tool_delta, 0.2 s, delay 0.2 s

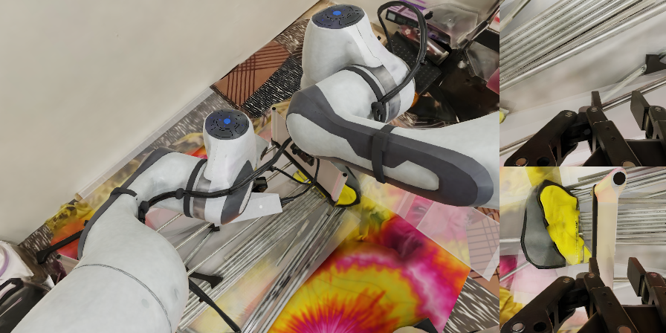R 149 634 339, 10 99 -9, -79 2 -61, 34. L -25 752 273, 4 100 -1, -98 4 -21, 35. Camera 890, 0 90 44, 100 0 0

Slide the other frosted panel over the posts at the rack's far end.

R498496495502499500466 L497497512499499499500
